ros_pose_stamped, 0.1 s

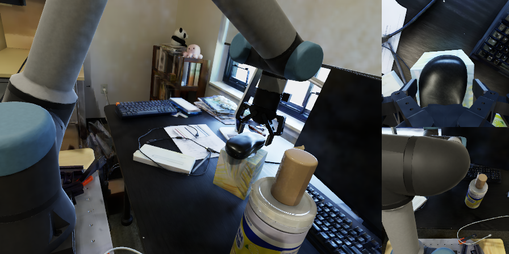R 581 53 166, -10 -3 -99, 36 -93 -1, 85. Camera 85 -367 448, 48 77 -41, 87 -46 14
pose: {position: {x: 0.5813, y: 0.0529, z: 0.1658}, orientation: {x: 0.981, y: 0.185, z: -0.054, w: 0.006}}
gripper: {position: 0.0849}

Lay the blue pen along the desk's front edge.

pose: {position: {x: 0.5814, y: 0.0529, z: 0.1658}, orientation: {x: 0.981, y: 0.185, z: -0.054, w: 0.007}}
gripper: {position: 0.0850}
